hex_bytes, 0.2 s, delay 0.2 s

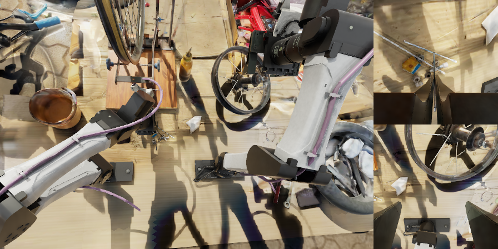R 269 425 288, -1 88 48, 100 1 1, 87. L -40 667 163, 40 85 33, 91 -41 -5, 2. Camera 712, 12 96 26, 99 -12 0

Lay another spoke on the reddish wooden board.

80080080080080080000093281185981B9BB511FFF
